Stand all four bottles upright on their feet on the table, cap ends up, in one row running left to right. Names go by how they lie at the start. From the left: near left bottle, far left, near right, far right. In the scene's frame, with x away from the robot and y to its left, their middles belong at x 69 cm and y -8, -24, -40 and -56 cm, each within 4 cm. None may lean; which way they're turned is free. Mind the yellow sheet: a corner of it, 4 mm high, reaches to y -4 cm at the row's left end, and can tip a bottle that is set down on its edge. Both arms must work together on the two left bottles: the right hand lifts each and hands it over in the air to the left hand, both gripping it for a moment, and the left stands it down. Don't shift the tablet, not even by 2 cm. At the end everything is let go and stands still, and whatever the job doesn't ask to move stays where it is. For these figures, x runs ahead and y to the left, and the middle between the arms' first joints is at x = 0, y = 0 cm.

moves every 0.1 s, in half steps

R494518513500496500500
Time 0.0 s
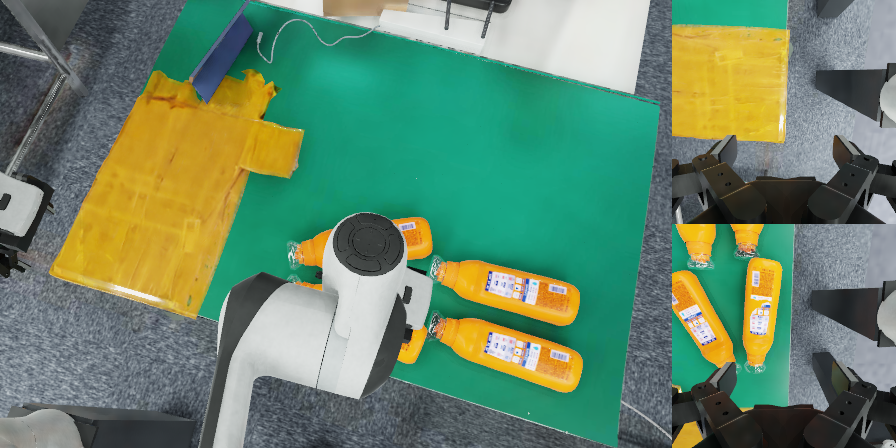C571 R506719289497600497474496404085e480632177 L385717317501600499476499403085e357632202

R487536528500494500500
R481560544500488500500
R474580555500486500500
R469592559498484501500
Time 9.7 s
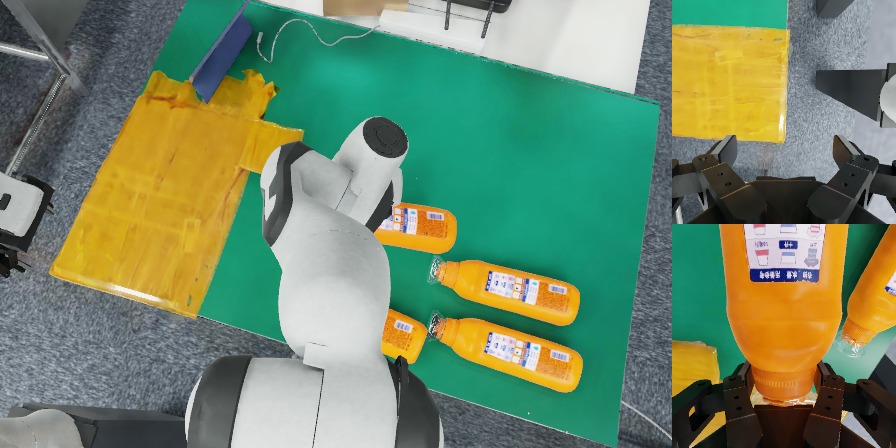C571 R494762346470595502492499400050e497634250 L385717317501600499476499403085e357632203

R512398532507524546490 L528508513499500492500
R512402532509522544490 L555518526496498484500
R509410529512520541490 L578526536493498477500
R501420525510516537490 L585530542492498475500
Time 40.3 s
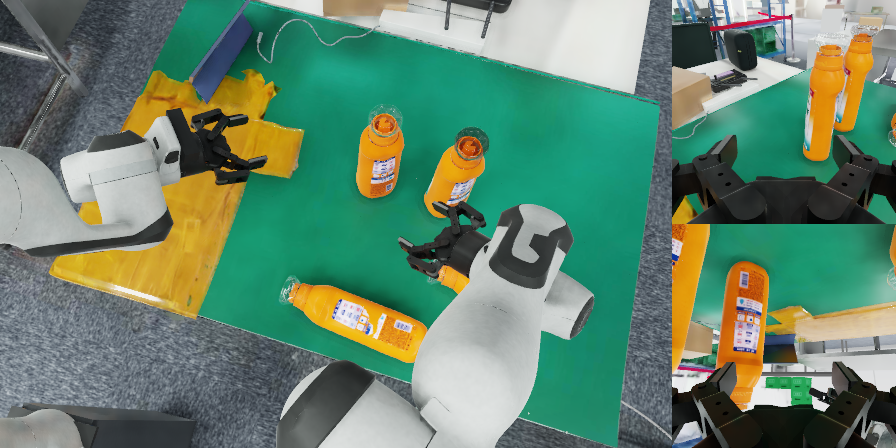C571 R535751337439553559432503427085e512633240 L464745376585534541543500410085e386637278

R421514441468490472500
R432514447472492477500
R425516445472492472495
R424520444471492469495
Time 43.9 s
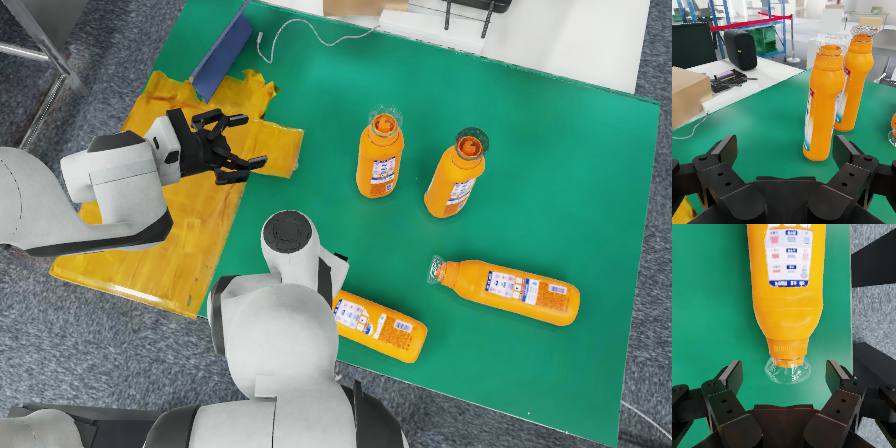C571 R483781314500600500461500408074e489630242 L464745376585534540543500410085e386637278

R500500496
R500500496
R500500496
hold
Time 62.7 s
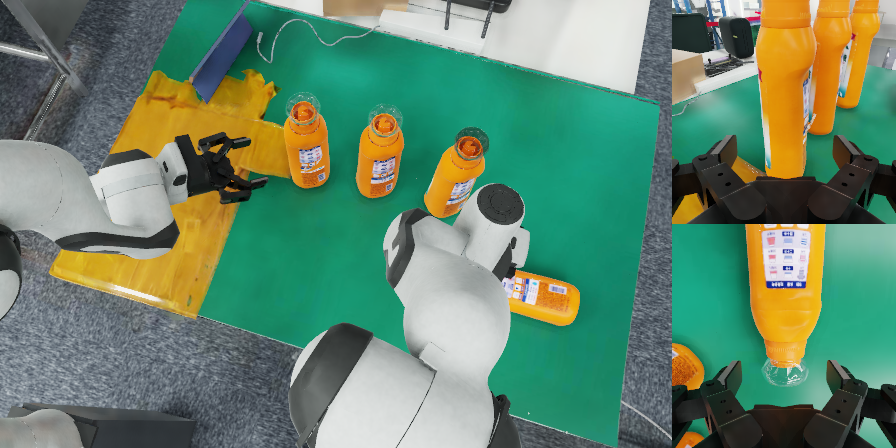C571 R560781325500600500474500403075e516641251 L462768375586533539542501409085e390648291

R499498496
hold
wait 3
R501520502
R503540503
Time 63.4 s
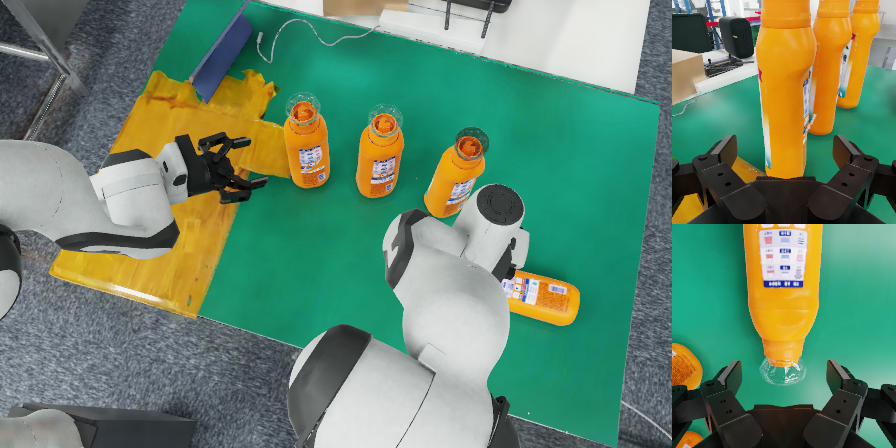C571 R559781325500600499474499403075e516641251 L462767375586533539542501409085e390648291

R504570505
R508596510
R510592513
R510594515
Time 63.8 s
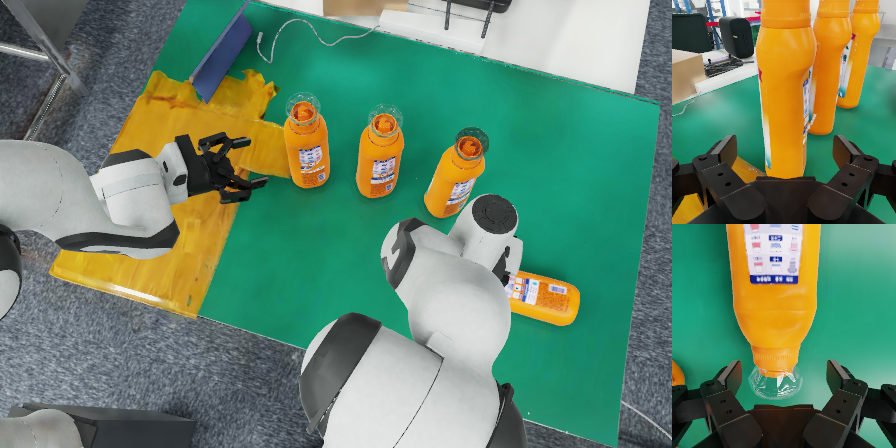C571 R558790323499600498474498403075e519644255 L462767375586533539542501409085e390648291

R512590521
R515572522
R515558522
R514540520
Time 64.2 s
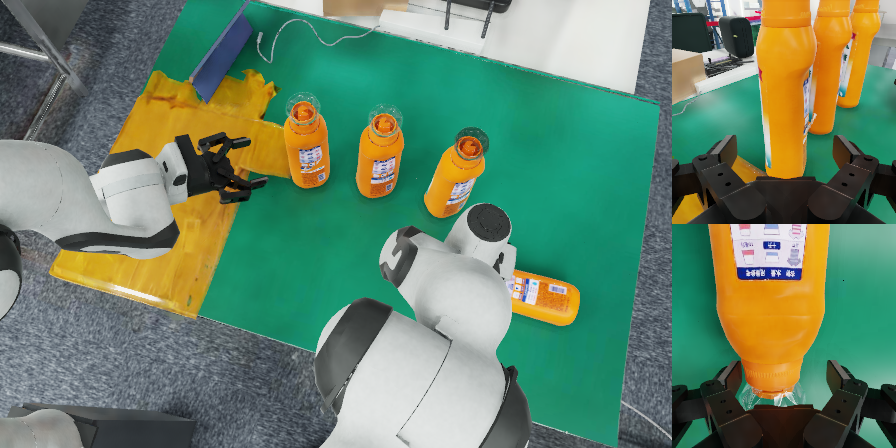C571 R558799323499600498474498403075e521649259 L462768375586533540542501409085e390648291

R514528520
R512520521
R512516521
R512516519503502497460
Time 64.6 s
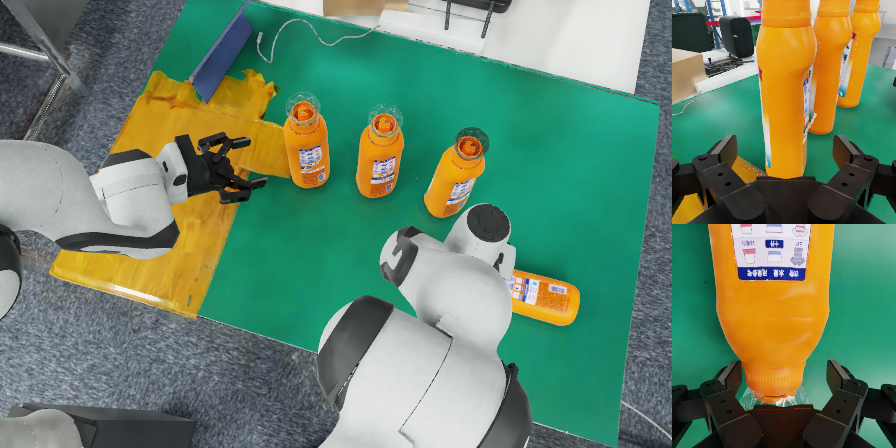C571 R559800323499600498474498403074e522650260 L462768375586533540542501409085e390648291

R511518517504502499460
R510518515504502499460
R508516510502500499460
R504512505502500499460
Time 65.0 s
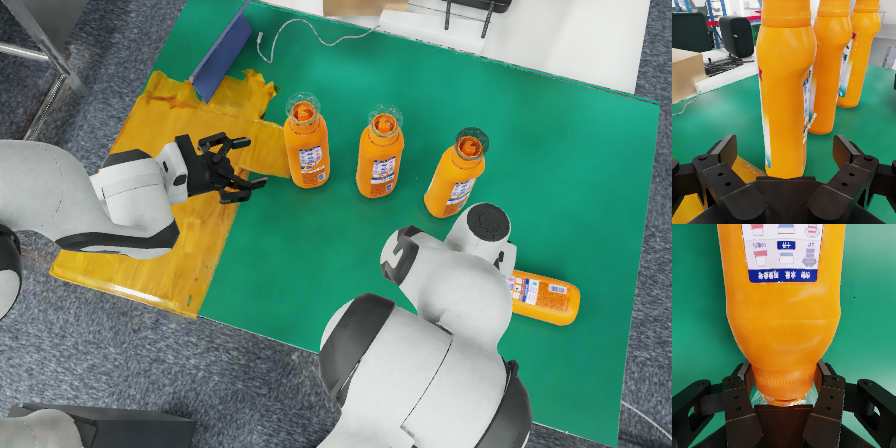C571 R559801325500600499474499404051e522651260 L462768375586533539542500409085e390648291

R503508503502500499460
R503510503502500499460
R503510503502500499460
R503494503
R503478503
R507442506503502503490
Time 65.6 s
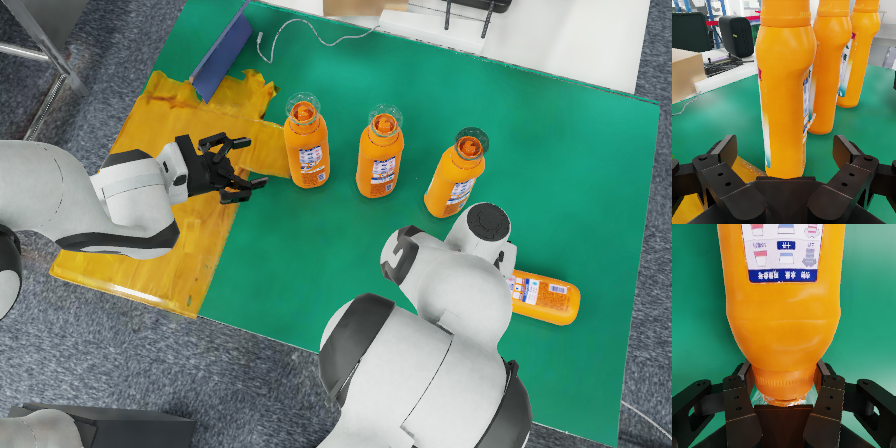C571 R560800325500600499473499404050e522651260 L462768375586533539542500409085e390648291

R509408507504502509490
R517380515507506523490
R521366520511510534490
R527364526515512544490
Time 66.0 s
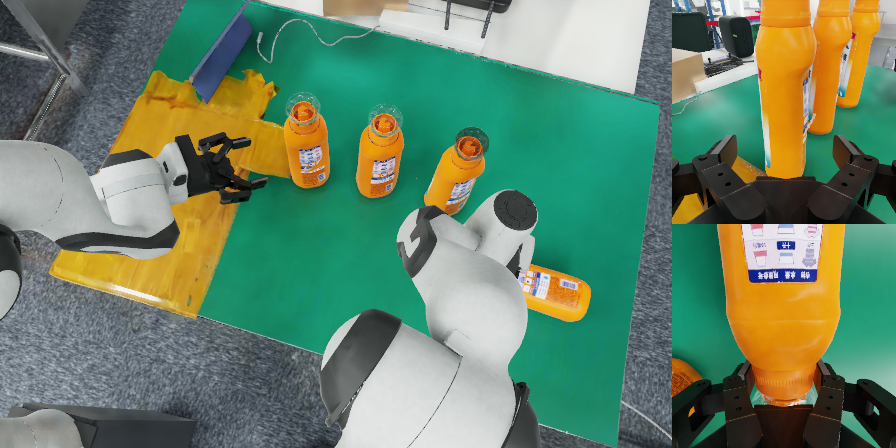C571 R563787328492600502468500405050e523647254 L462768375586533539542500409085e390648291

R531370529519512548490
R528380534521514550490
R524388540524514551490
R521392543524516551490
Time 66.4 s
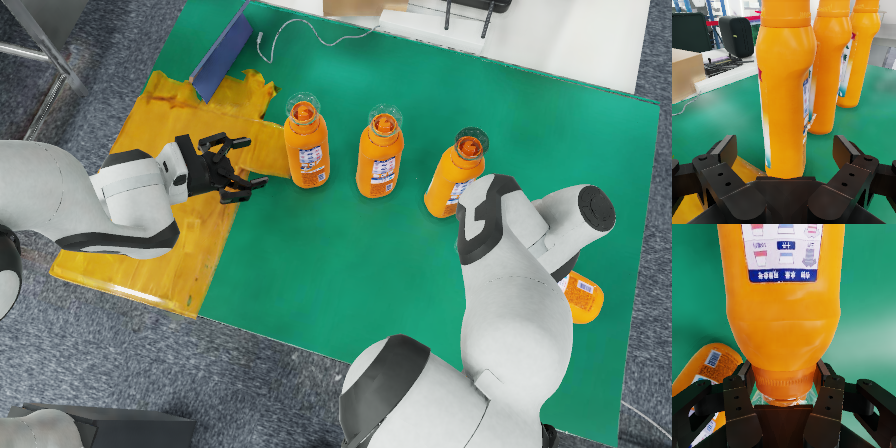C571 R570771332472595512458499409050e527644247 L462768375586533539542501409085e390648291

R518394547525516548490
R520398552529516547490
R521402554531516546490
R522408556533518545490
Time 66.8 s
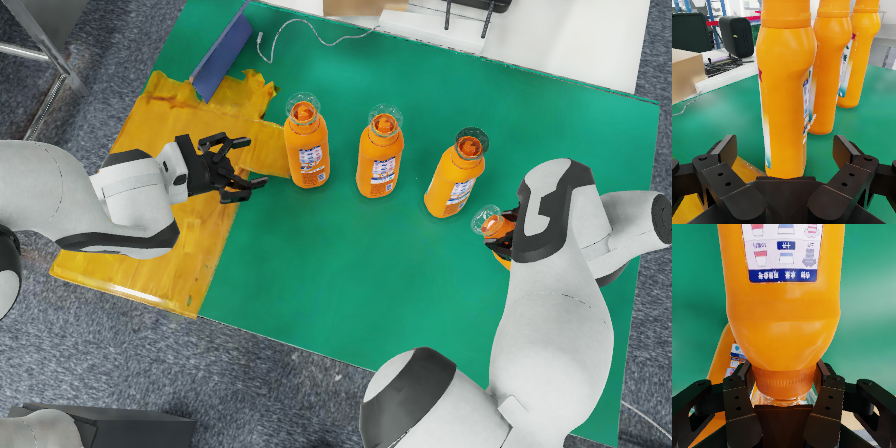C571 R575757337456586526447498415050e532646244 L462767375586533540542501409085e390648291

R524410555535518545490
R526414556538520543490
R526416556540520542490
R528422556541522540490
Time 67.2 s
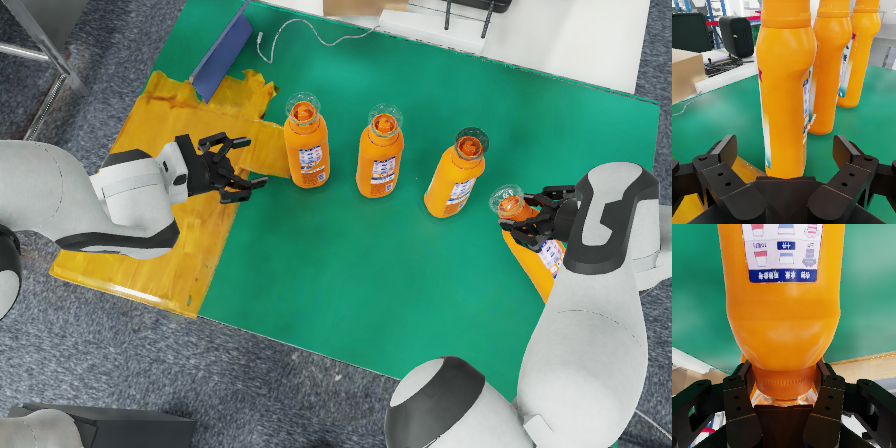C571 R580748343446572543436498423050e537649241 L462767375586533540542501409085e390648291

R528424556543522539490
R528430556544522536490
R530432555546522536490
R531438552547524533490
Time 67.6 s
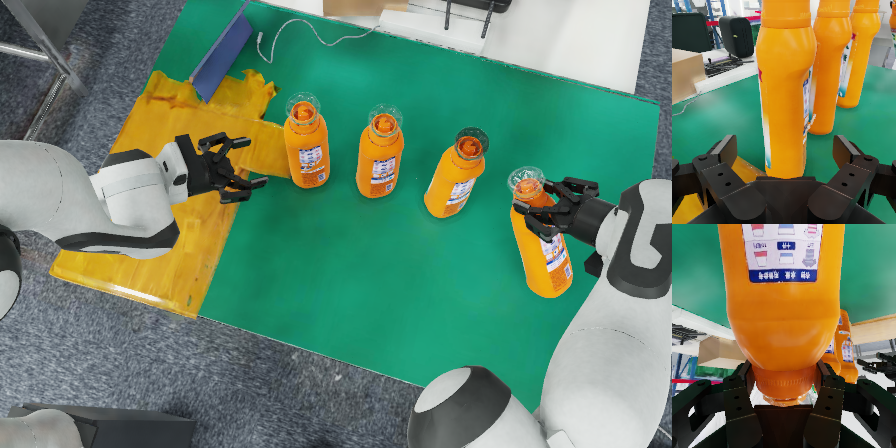C571 R586742349443554561426497433050e542652239 L462767375586533539542501409085e390648291

R533442552549524532490
R533448552550526530490
R535452551551526527490
R536460548552528523490
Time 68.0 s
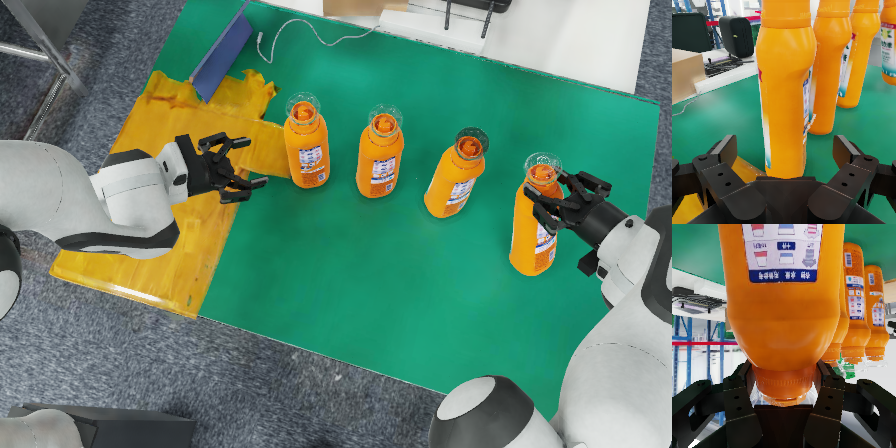C571 R590738354446533577418497444050e547657237 L462767375586533539542501409085e390648291

R535464546548526518490
R530468540539522513490
R528470534536520510490
R525468531533518507490
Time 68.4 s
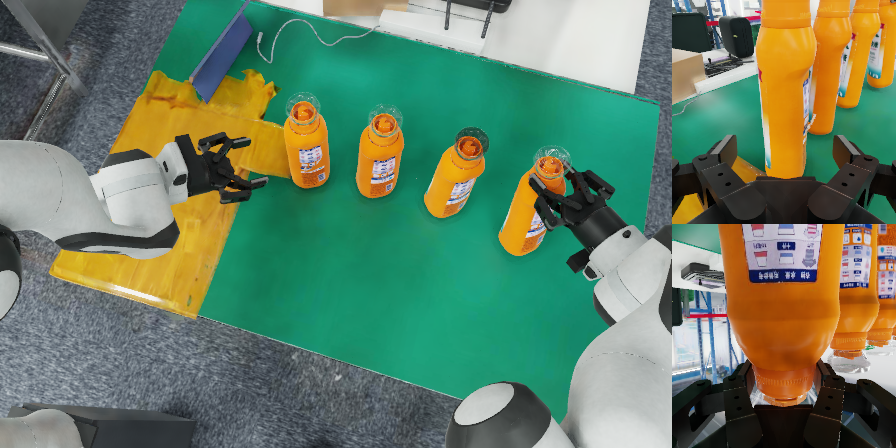C571 R594739358452517586412497452050e551662236 L462767375586533539542501409085e390648291

R526466528530518505490
R526468528529518504490
R522468524526514501490
R522468524526514501490
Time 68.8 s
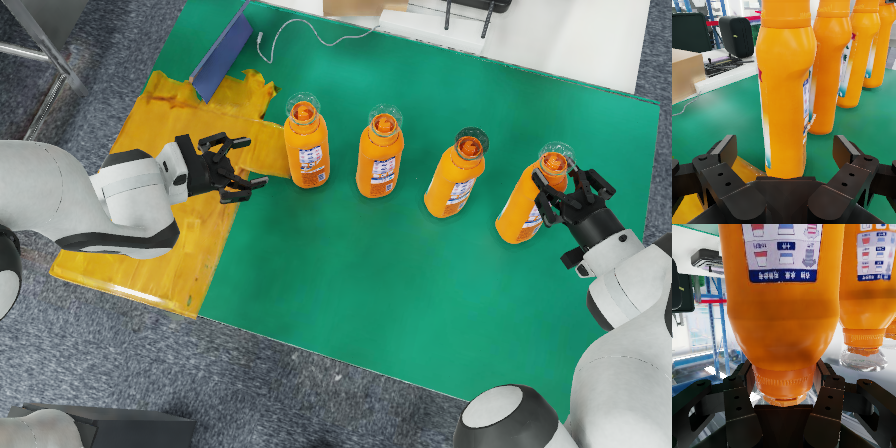C571 R596739361457509590410497457050e554665235 L462767375586533539542501409085e390648291

R524468523524514501490
R521468520522512500490
R517468517519510499490
R516466513516508498490
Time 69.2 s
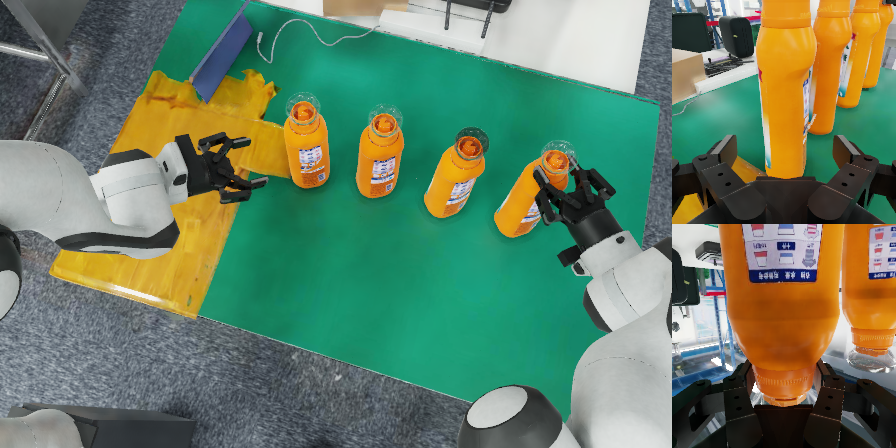C571 R597740362459505591409497459050e555667235 L462767375586533540542501409085e390648291

R513464512516508496490
R513462510514508497490
R513462510514508497490
R509470507512506498490
